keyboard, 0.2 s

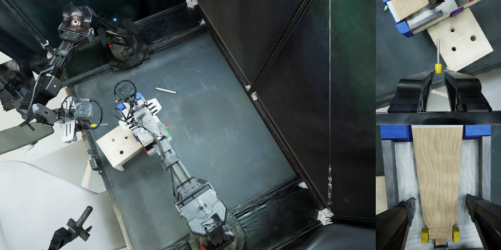R -180 874 311, -24 91 34, 82 0 57, 53. L -347 826 258, 41 91 6, 14 0 -99, 10. Camera 1037, 0 95 30, 100 0 0

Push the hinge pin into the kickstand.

R> r4 x1 L> x10
